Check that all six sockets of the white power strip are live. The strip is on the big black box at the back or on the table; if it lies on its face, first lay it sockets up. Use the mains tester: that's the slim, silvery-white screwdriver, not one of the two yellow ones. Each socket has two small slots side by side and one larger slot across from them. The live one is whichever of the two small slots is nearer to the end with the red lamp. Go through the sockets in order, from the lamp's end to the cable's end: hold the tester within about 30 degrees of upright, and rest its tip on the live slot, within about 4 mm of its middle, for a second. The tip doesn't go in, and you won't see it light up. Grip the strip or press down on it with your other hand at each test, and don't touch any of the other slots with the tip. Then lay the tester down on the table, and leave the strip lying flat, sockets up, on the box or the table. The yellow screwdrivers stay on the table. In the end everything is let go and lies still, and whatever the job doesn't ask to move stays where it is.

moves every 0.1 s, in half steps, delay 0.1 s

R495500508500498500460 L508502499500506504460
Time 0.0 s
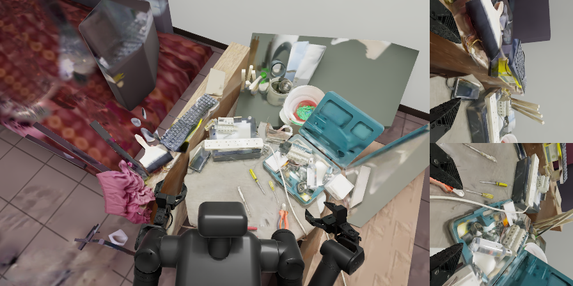C560 R618805340474559577594499533095e581785231 L449805375514526595599501485095e429781228

R488498517498498502460 L516504498499512508460
R476496538496494502460 L537512496498528516460e415486524
R464492557494490501460e560492524 L553518495498540524466e394482538
R455492570494488501460e573490537 L565520492497548530481
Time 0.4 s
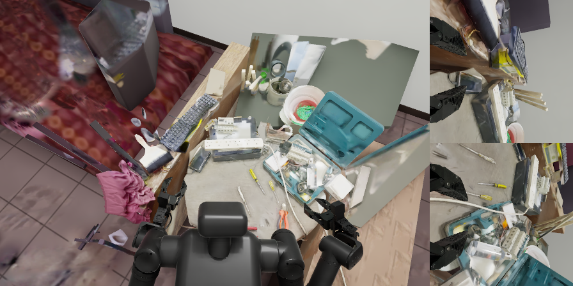C560 R614806347470560574594503535049e586785235 L456807375529530591594511467050e419780233

R452492574492486501460 L569520493497550530490
R448492575494486503464 L571518495497552530500
R450490577494486503478 L569518495499552530500
R452494578494486503492 L569516497499552530500
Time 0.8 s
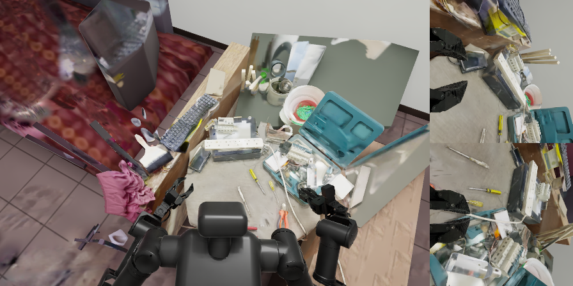C560 R604806361463564567590508543000e599784247 L471811372553541575571528435040e401777247

R454492578494486503500 L569520495499552532500
R452494578494488503500 L571514497501552532500
R454492578494488503500 L571516497499552530500
R452494578494488503500 L568514499499554530500
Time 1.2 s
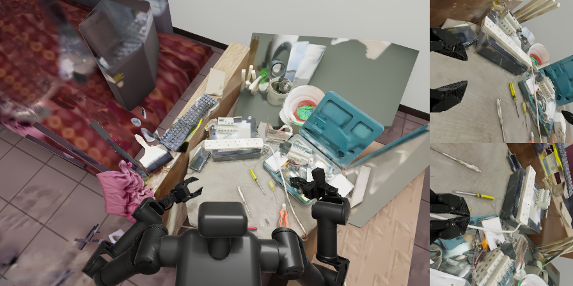C560 R594806375455567559586514550000e608783264 L486817370566556550534537414040e391776270

R456494578494488503500 L566514503501552530500
R454496578494488503500 L568512505501552530500
R456496580494488503500 L570512501499552530500
R454496578494488503500 L574510503501552528500
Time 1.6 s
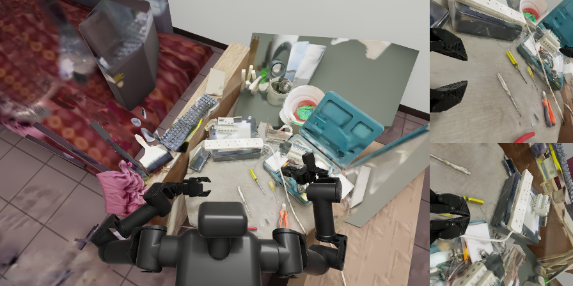C560 R585807390448568551581519556000e611780283 L499822368566572522490537408040e395777296

R456496578494490503500 L574512503501552528500
R454498578492488503500 L572514501501552528500
R452496578491488505500 L572512501501552528500
R452496578493488505500 L572514501499552530500
